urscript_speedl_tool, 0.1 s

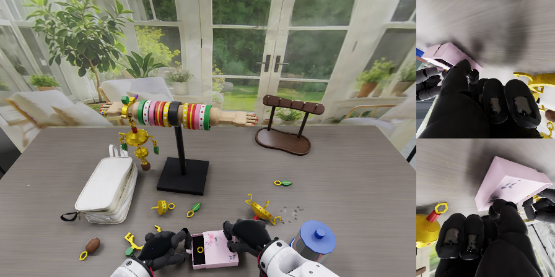R 44 644 266, -71 70 1, 0 0 -100, 0, tips -6 -147 199, 1 -143 187, -10 -117 108, 4 -115 106, 15 -113 96. L -58 662 247, 82 57 2, -3 1 100, 6, tips -5 150 193, 0 150 177, -8 129 111, 4 125 96, 20 119 86. Camera 690, -1 68 73, 100 1 0

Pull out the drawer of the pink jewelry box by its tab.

speedl(in_tool([0.002, 0.001, 0.005, 0.00, 0.00, 0.00]), a=5) # right
rq_move(255) # right
set_thumb([0.000, 0.000, 0.000]) # right
set_index([0.000, 0.000, 0.000]) # right
set_middle([0.000, 0.000, 0.000]) # right
set_ring([0.000, 0.000, 0.000]) # right
set_little([0.000, 0.000, 0.000]) # right
speedl(in_tool([0.012, -0.001, -0.018, 0.00, 0.00, 0.00]), a=5) # left
rq_move(255) # left
set_thumb([0.000, 0.000, 0.000]) # left
set_index([0.000, 0.000, 0.000]) # left
set_middle([0.000, 0.000, 0.000]) # left
set_ring([0.000, 0.000, 0.000]) # left
set_little([0.000, 0.000, 0.000]) # left
